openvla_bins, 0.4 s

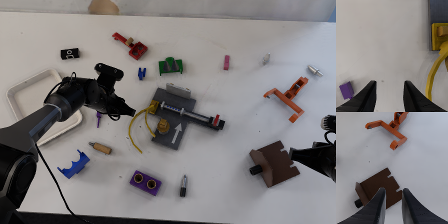R 327 78 650, 13 -20 97, 98 15 -10, 17. L -151 -15 888, 19 15 97, 91 35 -23, 30. Camera 873, -2 -43 -90

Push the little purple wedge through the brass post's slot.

128 128 128 128 128 128 41 98 131 124 120 103 90 78
